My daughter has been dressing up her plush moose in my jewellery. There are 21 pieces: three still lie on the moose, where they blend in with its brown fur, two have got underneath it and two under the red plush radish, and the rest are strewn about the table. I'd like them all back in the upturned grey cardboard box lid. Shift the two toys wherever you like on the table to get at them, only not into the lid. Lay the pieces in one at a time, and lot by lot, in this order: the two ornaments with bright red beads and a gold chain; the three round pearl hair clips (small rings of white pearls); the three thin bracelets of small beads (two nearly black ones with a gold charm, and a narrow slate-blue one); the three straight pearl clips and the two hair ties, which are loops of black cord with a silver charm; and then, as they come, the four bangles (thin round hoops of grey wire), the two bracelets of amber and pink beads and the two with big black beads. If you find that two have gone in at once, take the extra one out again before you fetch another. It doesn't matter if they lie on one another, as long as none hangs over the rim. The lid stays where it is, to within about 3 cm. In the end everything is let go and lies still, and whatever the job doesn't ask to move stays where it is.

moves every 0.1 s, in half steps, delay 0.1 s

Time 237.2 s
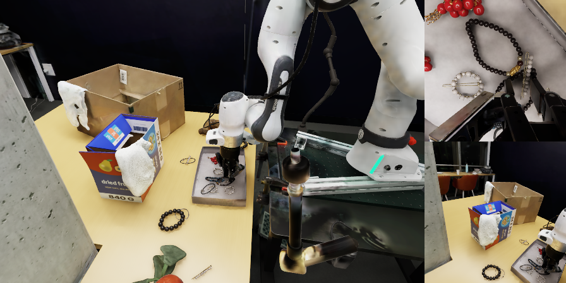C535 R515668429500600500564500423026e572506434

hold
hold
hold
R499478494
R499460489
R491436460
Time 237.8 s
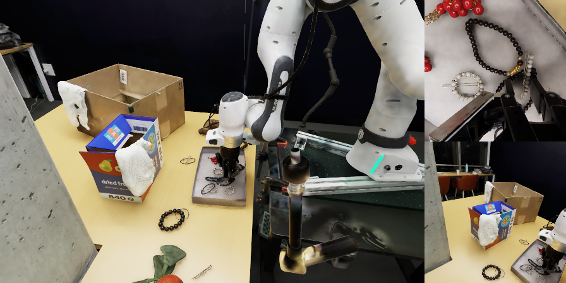C535 R515668429500600500563500423026e572506433

R488414432500502500500
R494422413
R498436403500502497500
R504456403
R512472435
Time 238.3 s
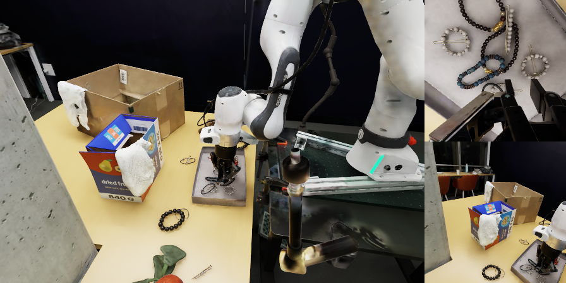C535 R509658416496600499564502423026e575501429

R509482438499504494500
R503486436498504496500
R494486421
R495488437
R493490430
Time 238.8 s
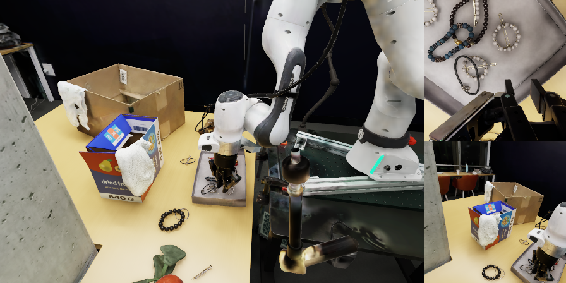C535 R508656402495600498563502423026e575500422

R491494426499504494500
R487496415498504496500
R492500434498504496500
R491502431499504494500
R488504429499504494500
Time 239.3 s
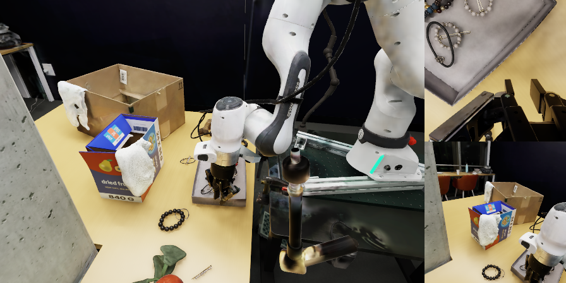C535 R505655388494600498563502423026e574501416

R483502417499504494500
R489502434499504494500
R488504429498504496500
R488504426498504496500
R484504415498504496500
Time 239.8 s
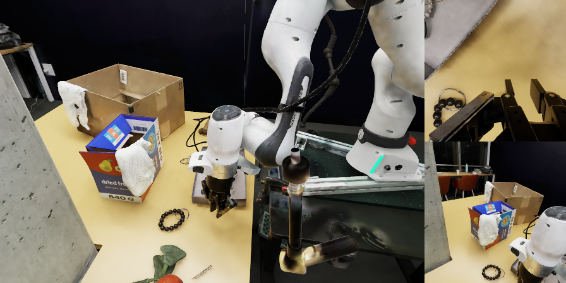C535 R502655375493600497563502422026e572503409

R489504434499504494500
R487504430499504494500
R485504426499504494500
R483504417499504494500
R489504434499504494500
